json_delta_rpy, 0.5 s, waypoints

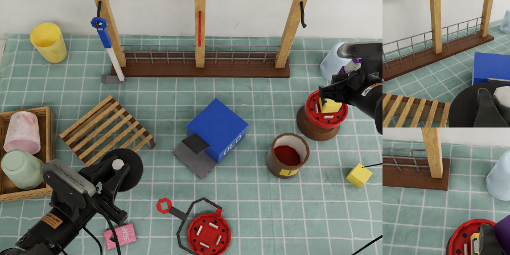R 407 -283 192, 69 3 -72, 7 -100 2, 30. L 220 144 200, 79 -55 -26, -57 -82 0, 21. Camera -4 -1 862, 41 2 -91, 2 -100 -2

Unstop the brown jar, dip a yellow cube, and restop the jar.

{"right": {"position": {"x": -0.9, "y": 1.0, "z": -8.8}, "rotation": {"roll": -1.0, "pitch": 1.3, "yaw": 0.5}, "grip": 0.23}, "left": {"position": {"x": -0.3, "y": 0.6, "z": 1.0}, "rotation": {"roll": 0.0, "pitch": 0.0, "yaw": 0.1}, "grip": 0.09}}
